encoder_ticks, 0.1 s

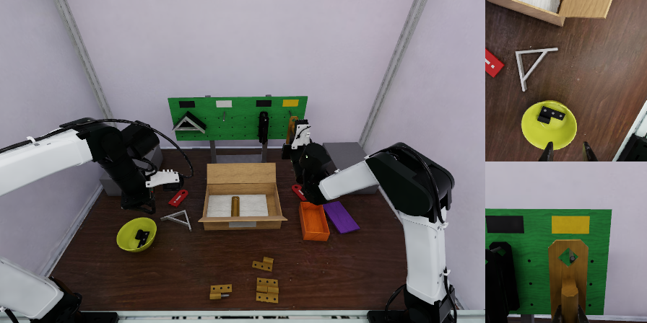R joints 33 118 62 69 29 -7, 505 -176 242, 98 5 19, 5 -100 1, 11. L joints -31 83 77 -75 6 39, 228 243 188, 8 -17 -98, -95 -32 -2, 24. Camera -162 2 664, 77 0 -63, 0 -100 0
2422,3388,2753,2830,2383,1974,11,1694,2994,2923,1200,2114,2495,24

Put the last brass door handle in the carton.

2468,3290,2721,2692,2432,2029,0,1694,2994,2923,1200,2114,2495,24
